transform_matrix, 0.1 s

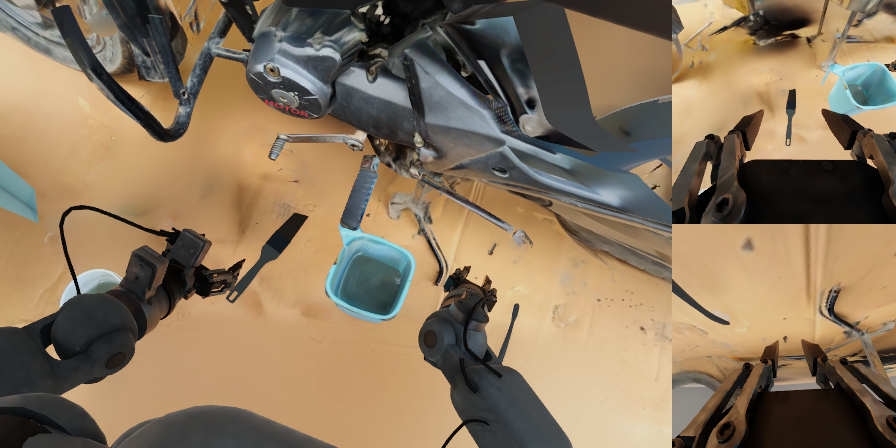R 494 -129 55, 63 -10 -77, 16 99 1, 34. L 321 290 239, 68 -12 -72, -18 -98 0, 79. Camera 113 10 1214, 31 12 -94, 37 -93 0
right matrix: -0.756 0.164 0.633 0.494 0.132 0.986 -0.097 -0.129 -0.641 0.010 -0.768 0.055; gripper: 0.034
left matrix: 0.711 -0.177 0.681 0.321 -0.127 -0.984 -0.123 0.290 0.692 0.001 -0.722 0.239; gripper: 0.079

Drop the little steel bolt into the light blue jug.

right matrix: -0.756 0.173 0.632 0.535 0.137 0.985 -0.107 -0.142 -0.641 0.006 -0.768 0.044
